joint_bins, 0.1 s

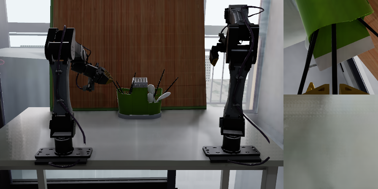R joints -13 77 97 -84 -7 -11, 272 -354 296, 44 2 -90, 0 -100 -2, 93. L joints 0 96 74 -36 58 -100, 384 170 204, 28 -85 -45, 92 10 39, 5. Camera -950 37 483, 97 -1 -26, -2 -100 0

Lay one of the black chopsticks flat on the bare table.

128 128 128 128 128 128 255 129 127 132 121 128 130 0
